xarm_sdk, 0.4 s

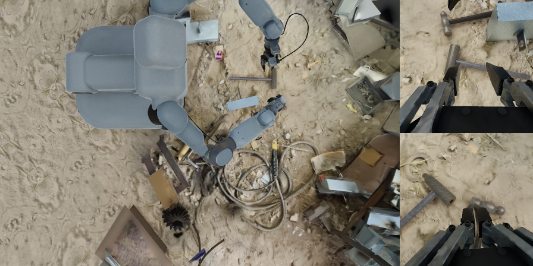R 600 -123 119, 42 40 -81, 69 -73 0, 5. L 525 35 179, 7 -55 -83, -99 -16 2, 41. Camera 162 -244 2022, -2 -4 -100, 100 -2 -2
right.set_servo_cartesian([599.7, -122.7, 119.3, -179.9, -35.6, 43.2])
right.set_gripper_position(40)
left.set_servo_cartesian([524.7, 35.0, 178.6, 178.3, -33.7, -79.9])
left.set_gripper_position(342)

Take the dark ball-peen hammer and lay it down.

right.set_servo_cartesian([594.6, -152.4, 88.7, -179.9, -35.1, 30.0])
right.set_gripper_position(399)
left.set_servo_cartesian([524.7, 35.1, 178.6, 178.3, -33.8, -80.0])
left.set_gripper_position(353)
